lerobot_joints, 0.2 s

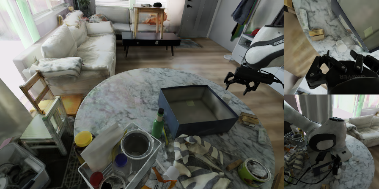R joints -48 20 10 -115 -8 139 37, 482 -386 137, 1 -6 -100, 94 34 -1, 84. Camera 373 423 585, 56 -54 -63, -65 -75 5
{"j1.pos": -47.8, "j2.pos": 20.3, "j3.pos": 10.2, "j4.pos": -114.6, "j5.pos": -8.2, "j6.pos": 138.6, "j7.pos": 37.0, "grip.pos": 95}

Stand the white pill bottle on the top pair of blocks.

{"j1.pos": -47.4, "j2.pos": 25.5, "j3.pos": 10.7, "j4.pos": -107.9, "j5.pos": -6.3, "j6.pos": 134.7, "j7.pos": 37.6, "grip.pos": 95}
